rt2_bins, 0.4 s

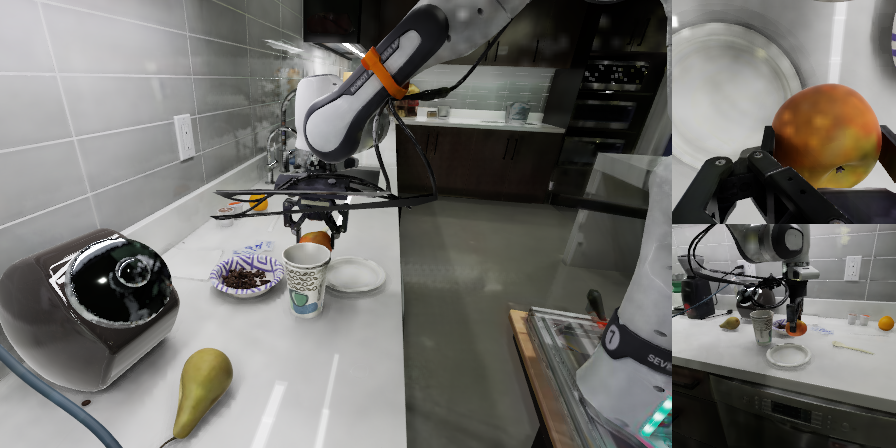R 572 -149 76, 0 0 -100, 99 13 0, 73. Camera 368 491 422, 22 -89 -40, -97 -26 4

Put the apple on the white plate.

0 99 126 127 128 128 128 139
